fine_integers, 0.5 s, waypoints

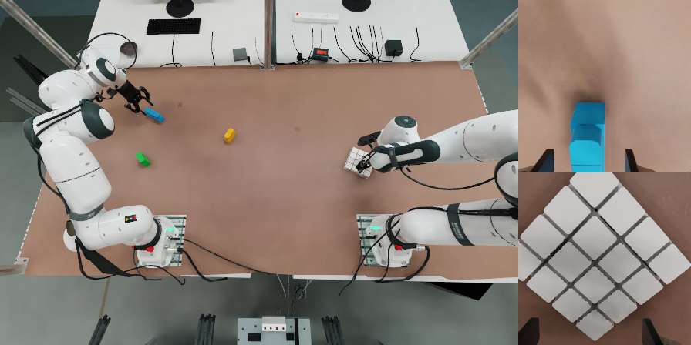R 291 -483 49, -16 -5 -99, 31 -95 0, 89. L 655 665 62, -17 -30 -94, 88 -47 -1, 65. Camera -46 36 1054, 31 2 -95, -1 -100 -2
29147,-48268,4894,30666,4887,-2577,8940,65505,66453,6234,25152,15067,-4575,6466

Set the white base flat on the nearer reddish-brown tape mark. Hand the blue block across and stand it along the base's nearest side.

29191,-48430,1626,30705,4746,-2713,8940,65252,66630,2353,25179,14991,-4532,6417
